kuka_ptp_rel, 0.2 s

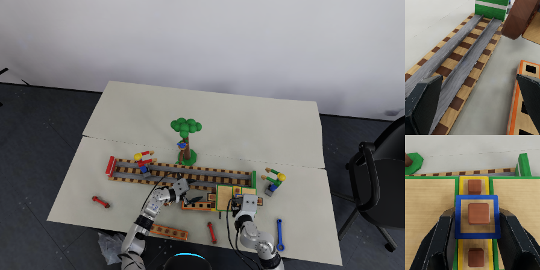R joints -30 -42 -7 -34 109 58 -68, 318 -147 134, 83 14 -54, 5 -98 -19, 31. L joints -47 31 -23 20 -23 18 -44, 362 13 61, 39 -86 -34, -91 -42 2, 70. Camera 49 -21 1073, 49 3 -87, 9 -100 1

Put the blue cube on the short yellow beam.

R: PTP_REL {A1 -7.97, A2 3.50, A3 7.87, A4 4.79, A5 -1.14, A6 -2.43, A7 -5.34}
R: GRIP(0.0)
L: PTP_REL {A1 -0.61, A2 0.47, A3 0.67, A4 6.16, A5 0.95, A6 -4.16, A7 -1.40}
L: GRIP(70.0)
